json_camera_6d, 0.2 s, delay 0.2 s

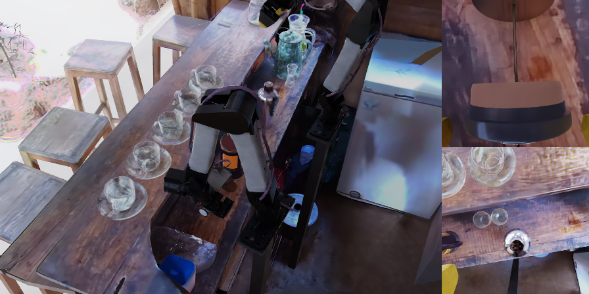R 165 -425 1319, -38 47 79, 52 -60 61, 94. L -33 167 1259, 14 29 95, 83 48 -27, 94. Camera 1080, 0 -71 -71
{"right": {"position": [0.165, -0.425, 1.319], "rotation": [-0.764, -0.645, 0.015, 0.518, -0.600, 0.610], "gripper": 0.094}, "left": {"position": [-0.033, 0.167, 1.259], "rotation": [0.533, -0.827, 0.178, 0.835, 0.479, -0.272], "gripper": 0.094}}

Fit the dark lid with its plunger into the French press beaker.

{"right": {"position": [0.165, -0.425, 1.319], "rotation": [-0.764, -0.645, 0.015, 0.518, -0.600, 0.610], "gripper": 0.094}, "left": {"position": [-0.039, 0.184, 1.275], "rotation": [0.532, -0.827, 0.184, 0.838, 0.481, -0.259], "gripper": 0.094}}
